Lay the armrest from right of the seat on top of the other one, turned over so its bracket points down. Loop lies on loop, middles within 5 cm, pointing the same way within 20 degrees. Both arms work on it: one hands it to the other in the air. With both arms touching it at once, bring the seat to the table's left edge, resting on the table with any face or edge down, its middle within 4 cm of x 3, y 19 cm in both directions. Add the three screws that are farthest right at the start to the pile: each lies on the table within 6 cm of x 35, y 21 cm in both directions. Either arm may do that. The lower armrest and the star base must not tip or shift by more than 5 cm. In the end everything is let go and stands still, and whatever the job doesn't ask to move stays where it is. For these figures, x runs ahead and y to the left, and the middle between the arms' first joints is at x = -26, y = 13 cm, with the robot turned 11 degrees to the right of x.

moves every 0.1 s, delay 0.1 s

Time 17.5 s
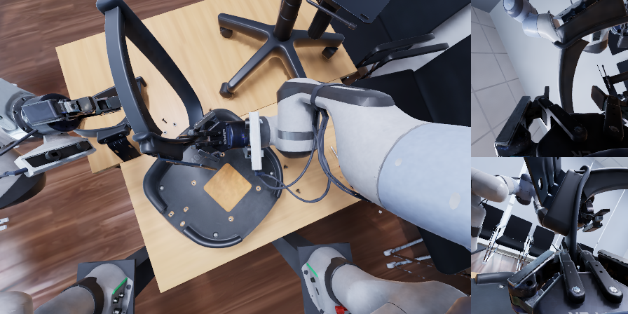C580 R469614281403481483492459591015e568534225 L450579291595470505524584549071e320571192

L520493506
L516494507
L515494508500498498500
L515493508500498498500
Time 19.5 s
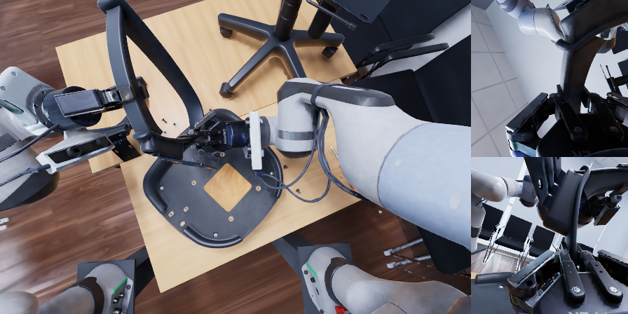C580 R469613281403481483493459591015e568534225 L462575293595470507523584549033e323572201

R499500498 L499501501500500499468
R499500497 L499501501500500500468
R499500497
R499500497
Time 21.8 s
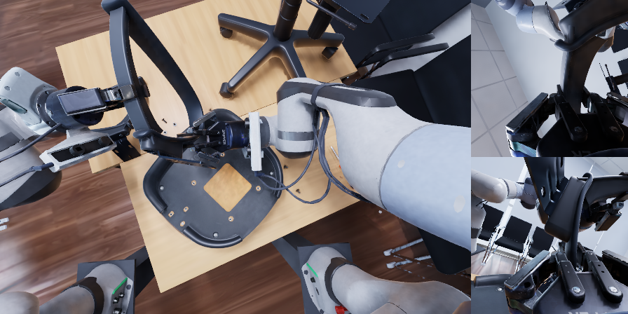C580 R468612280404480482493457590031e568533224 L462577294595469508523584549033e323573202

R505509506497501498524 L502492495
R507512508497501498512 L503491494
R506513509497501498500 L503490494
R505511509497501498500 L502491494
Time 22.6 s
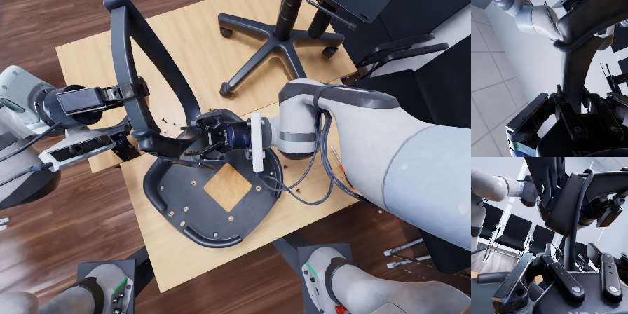C580 R470613280403481484493459591062e569533224 L462575294595470508523584550032e323572202

R497499502 L499500498
R512501504
R527504506
R536506507
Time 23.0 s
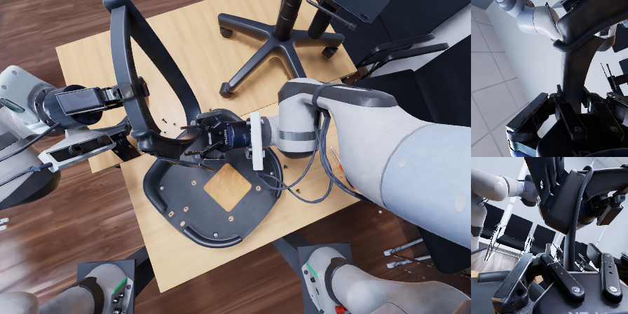C580 R470614281403482483491459591062e569533225 L462575293595469507523583550032e323572202

R544506509 L494507502497501505490
R548506507500501501500 L488512504495501511490
R544506503 L484514506495500514490
R545506501501501496460 L480516509495500517490
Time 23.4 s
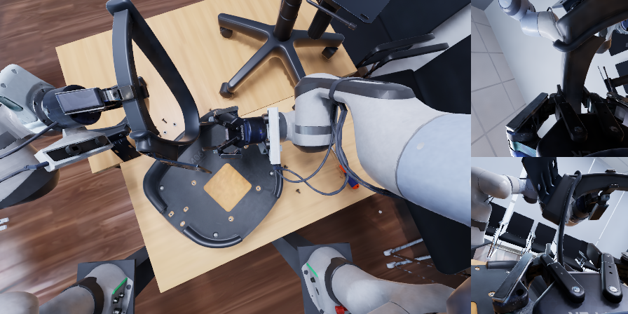C580 R482617285403484482491459591062e572534227 L461577293596473507521586547032e324570200

R545507499501501492460 L480516510495500519490
R540505497502501491460 L483515510495500518490
R537502496502502486460 L482516513494500521490
R535501494503502481470 L479517515494500523490
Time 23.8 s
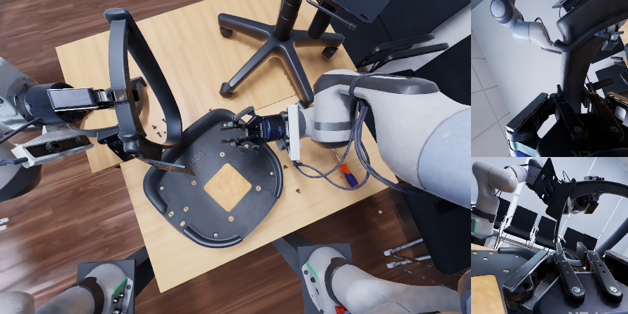C580 R495622287402492482487459590026e576533227 L456582294599489507507590542032e327559194

R534501492504502477478 L476518517493500525490
R535499491505503476491 L473519519493499526490
R535498490505503475500 L472519521493499527490
R534500488505503475500 L471519521493499527490
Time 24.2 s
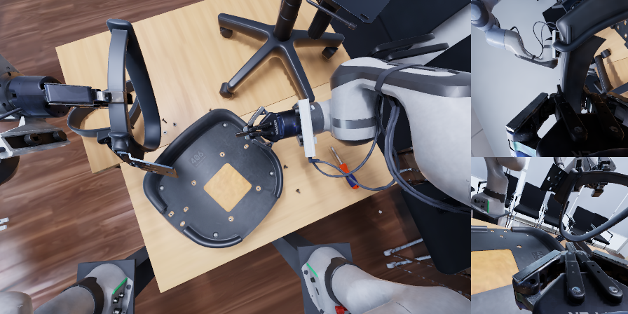C580 R506626288403516482477460589000e580528219 L450589296599512504487593536032e335547190

R533502488504502476500 L471518522493499527490
R532504487504502476500 L470517523493499527490
R532505487504502476500 L470519524494499527490
R531506488504502476500 L468520526494499527490
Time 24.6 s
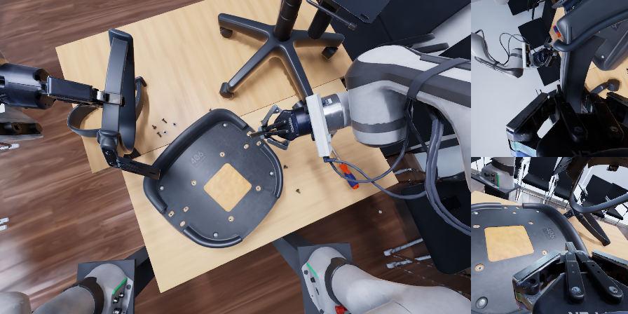C580 R517629289411543485468464588000e584523208 L443596298593538500464589528032e346536189

R530506487504502476500 L468522528494498526490
R530506487504502476500 L470522530494499526490
R530506487504501476500 L472524532495499526490
R529507486504501476500 L473524533495499526490
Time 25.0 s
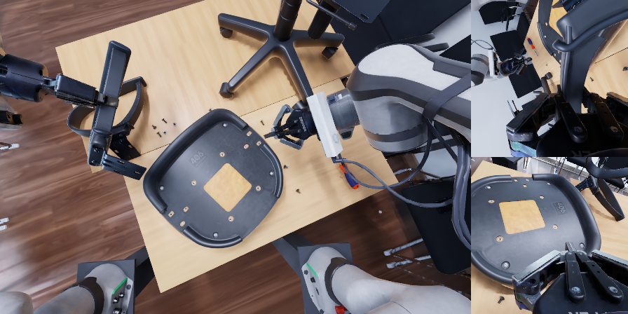C580 R528632289426566488460471587000e586520200 L434606301580560494442579521032e358529192

R528507486504501476500 L474525535496499526490
R527508486505501476500 L474526535496500525490e518506535
R518505486503500484500 L480514530499500518490e509507526
R518505486503500485500 L481514530498500516490
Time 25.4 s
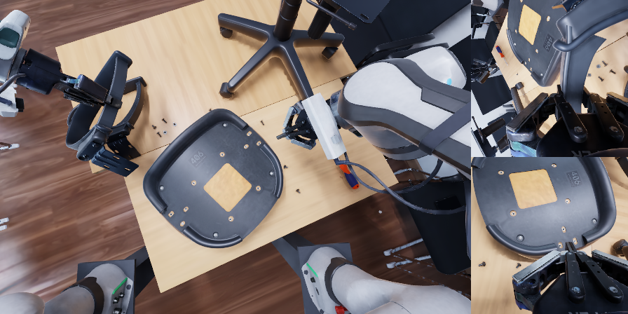C580 R538635289445583491454479586000e588519194 L427618306561578488424562517032e366529200

R521507487503500483500 L481517530498499516490
R519507488503501485500 L483515529498499513490
R517511487503501485500 L485520532498500513490
R518515486503501484500 L486524533497500513490
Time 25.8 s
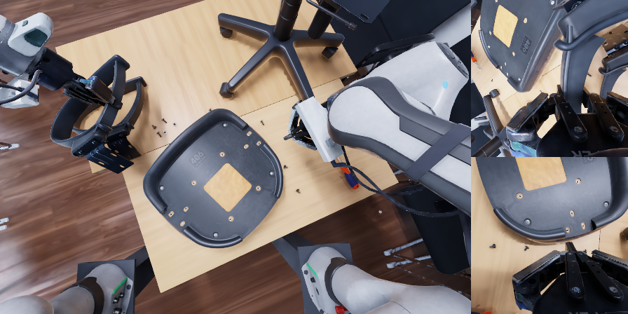C580 R544637290461592494451485586000e588519191 L421626309545588484413548515032e369531207

R517516486502500485500 L487522532498500512490
R513526487502500484500 L487525534497500513490
R509532488502500484500 L487525534497500513490
R507536489502500485500 L486523533498500513490
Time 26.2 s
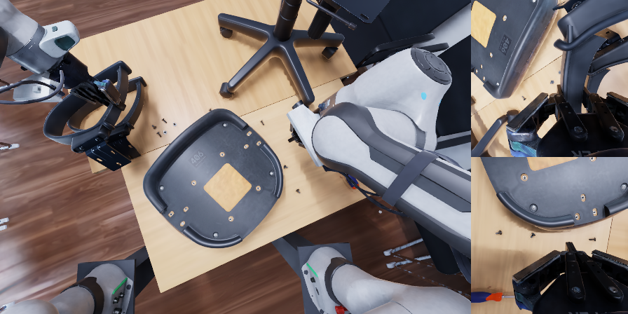C580 R549642289477597497450491586000e587519191 L417636313531593479407534513032e369536215

R504538490501500487500 L488518532498500511490
R502535491500500490500 L490513530499500510490e501525529
R502530492500500492500 L491508527500500508490
R502525493500500493500 L492505525501500507490
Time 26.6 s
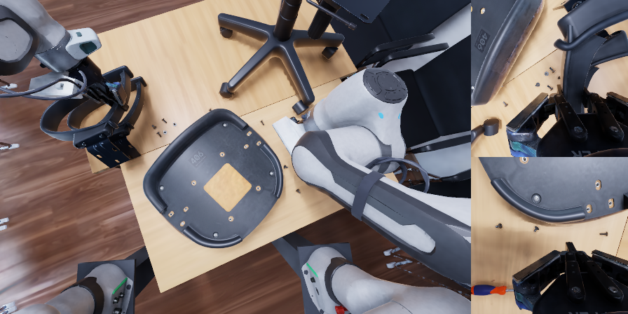C580 R550651288490600499449496586000e584519195 L414645316520595474404524513032e370542223

R503520493500500494500 L493502523501500505490
R502517492500500495500 L493501522501500505490
R502515492500500496500 L494500521501500505490
R502514492500500497500 L495499521502500505490
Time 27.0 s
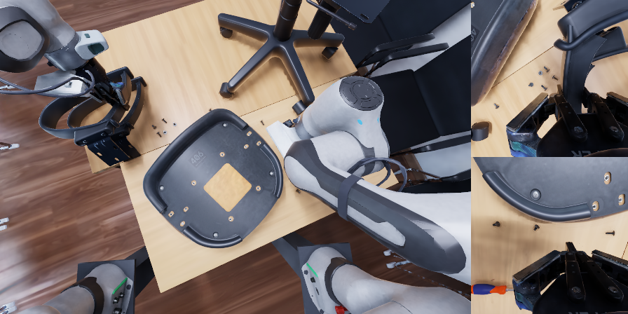C580 R550656288496600500449498586000e583520199 L412648318515595472403519512032e370546227

R502515492500500497500 L496499520502500505490e501514513
R502513491 L496498519502500505490e499513511
R502511491 L497496518502500503490
R502508491 L499493517
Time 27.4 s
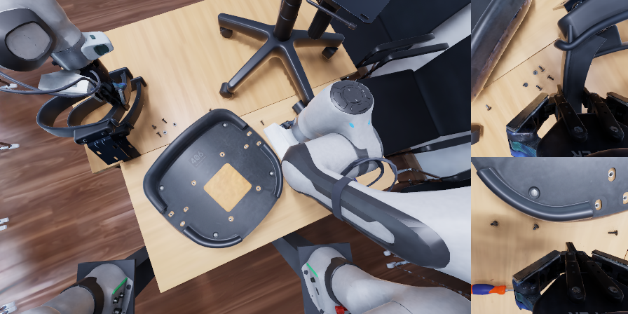C580 R550659289499600500449499586000e582520201 L411650320511595471402515512032e370548229

R502506491 L500492516
R502505491 L500491515
R502505491 L500490514
R502504492 L500491512
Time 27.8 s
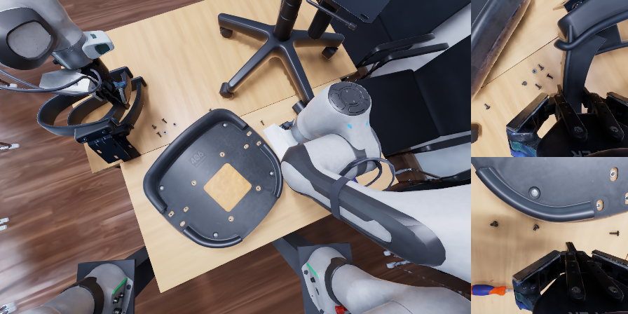C580 R550659288499600500449499586000e582521201 L411650321511595472402515512032e369549230

R501503493 L501495508
R501501496 L501499505
R500499498 L501502501
R500498500 L501503500
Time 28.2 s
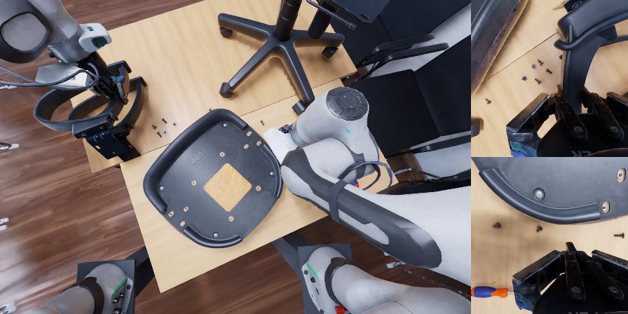C580 R551661286499600500449500586000e582521201 L411648324510596474402514513032e370549231

R500497500 L500502499
R500497500
R500497500
R500497500 L499499500
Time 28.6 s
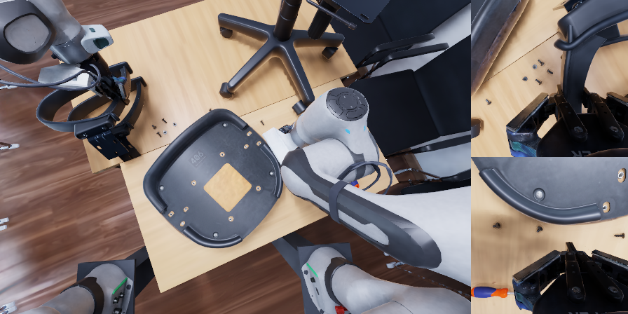C580 R551661286499600500449500586000e582521201 L411649324511596473402514513032e369550231

R500498500
hold
hold
hold
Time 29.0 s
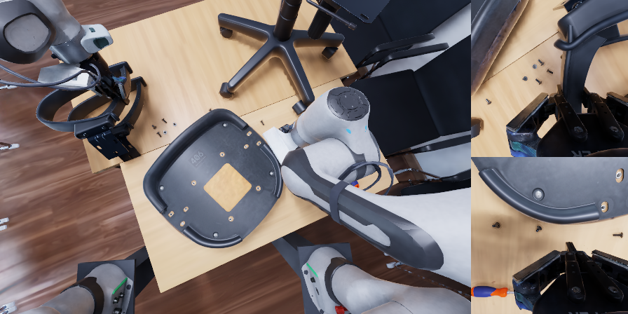C580 R550660287499600500449499586000e582521201 L411649324511596473402514513032e369550231

hold
L500509499502503499490
L502518499503505497490
L503520499503505497490
L503524498503505496490
L502525498502504496490
L501523499502504497490e487511503
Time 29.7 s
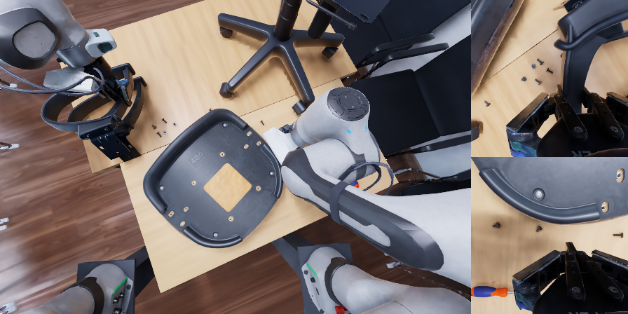C580 R551660286499600500449500586000e582521201 L412653324511596474402515515032e369551232

L500520499502503497490e487510502
L501517499502503497490
L503514499501501496490
L503513498501501497490
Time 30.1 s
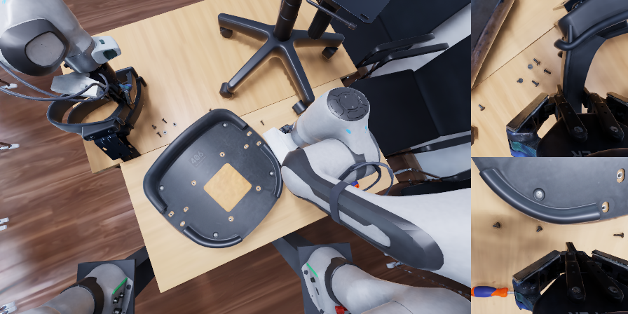C580 R551661286499600500449500586000e582521201 L411658324510596475403514517032e368553233

L504510498501501497490
L504510498502501497490
L504510499502501497490
L503509498502501497490
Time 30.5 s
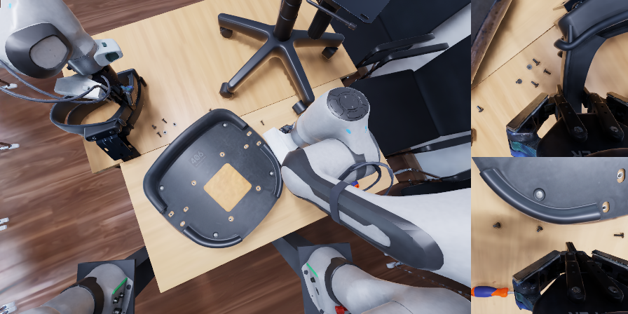C580 R551661286499600500449500586000e582521201 L411660324510596474403515517032e367555234

L503507497501501497490
L502506497
L502505497
L502505498
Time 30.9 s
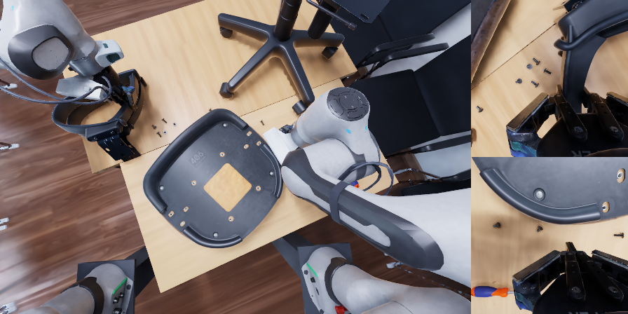C580 R551660286499600500449500586000e582521201 L411661324511596474403515517032e367555234

L502504498
L502504497
L502503497
L502501498
hold
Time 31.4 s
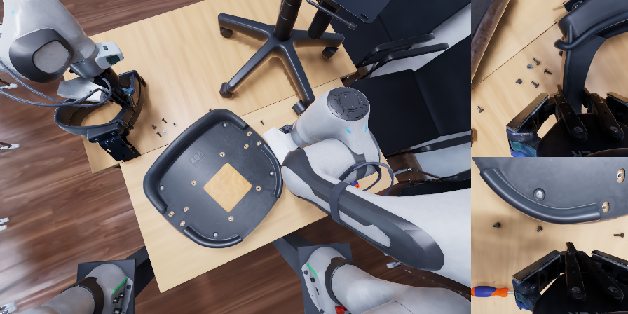C580 R551660286499600500449500586000e582520201 L412662324512596475403517518032e366555234

hold
hold
hold
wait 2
L500501500500500500525
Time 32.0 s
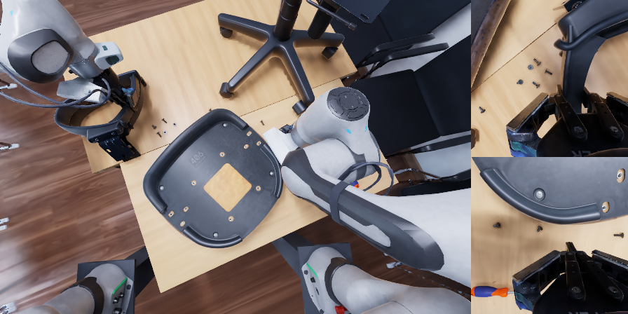C580 R551660286499600500449500586000e582520201 L412662323512596475403517518032e365555233

L500501500500500500525
L500501500500500500525
L500501500500500500518
L499502500500499500506
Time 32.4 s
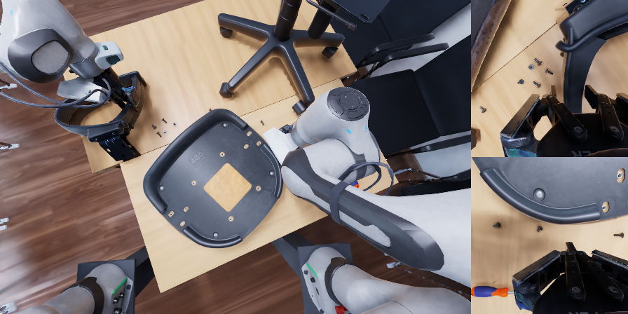C580 R551660286499600500449500586000e582520201 L412661324513596476403518519055e365555233

L498502500
L498502500
L498502499
L498502499
L499502499
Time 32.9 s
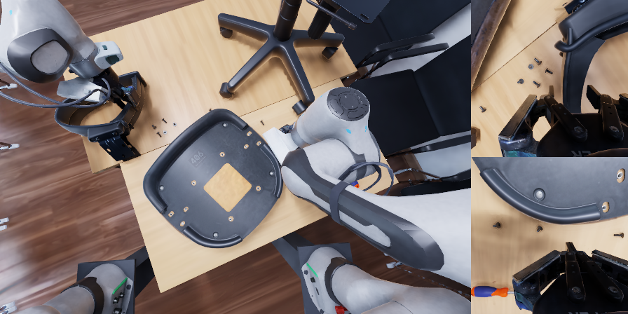C580 R551660286499600500449500586000e582520201 L412661324513596476403518519058e365555233

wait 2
L501492501
L500483503
L498469507
L496455510
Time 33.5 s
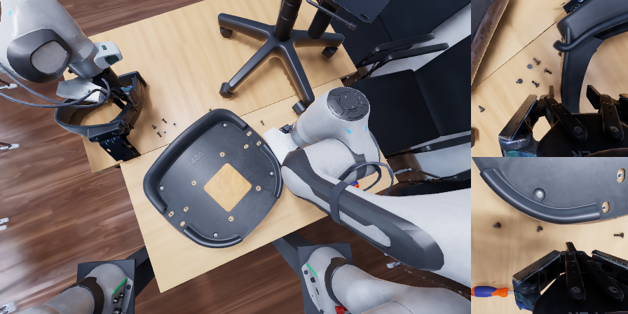C580 R551660286499600500449500586000e582520201 L411661324513596476403517518058e365555233

L498442507499501500531
L501434504499503500531
L513444491501507500530e503480486
L524458479502511500517e502477481
